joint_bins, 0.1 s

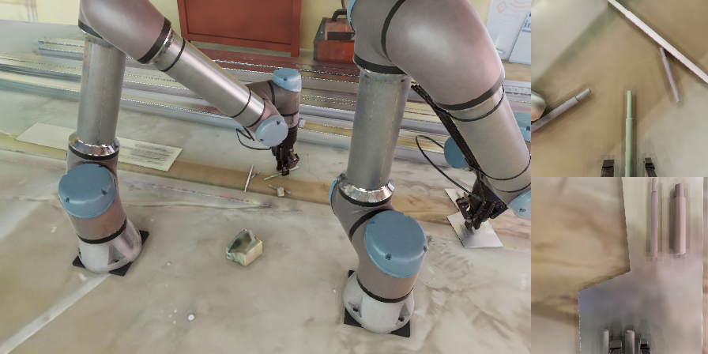R joints 28 -92 142 -140 -90 104, 275 -568 26, -1 0 -100, 26 -97 0, 15. L joints 33 -69 115 -135 -90 -9, 395 -35 17, 0 0 -100, 74 68 0, 24. Camera -533 -204 795, 74 18 -65, 23 -97 0

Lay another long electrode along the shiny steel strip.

131 126 127 131 128 129 69 128 128 128 128 128 128 63
